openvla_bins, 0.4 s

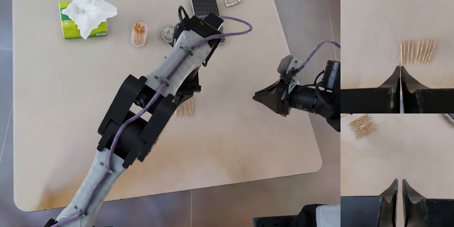R 231 -47 914, -85 -27 45, 46 -79 40, 7. L 16 -34 912, -19 36 91, 98 4 19, 1. Camera 859, 18 -35 -92

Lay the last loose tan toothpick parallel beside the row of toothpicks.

128 128 128 128 128 128 19 127 130 134 128 127 128 0
